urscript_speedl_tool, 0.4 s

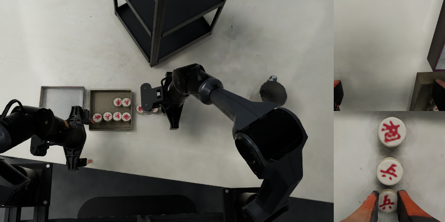R 74 844 252, -16 99 -3, -7 2 100, 23. L -142 829 145, 31 95 3, -2 -2 100, 100. Camera 858, 9 96 28, 100 -9 0

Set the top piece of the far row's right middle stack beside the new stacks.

speedl(in_tool([0.001, 0.000, -0.006, 0.00, 0.00, 0.00]), a=5) # right
rq_move(166) # right
speedl(in_tool([0.000, 0.000, 0.000, 0.00, 0.00, 0.00]), a=5) # left
rq_move(0) # left
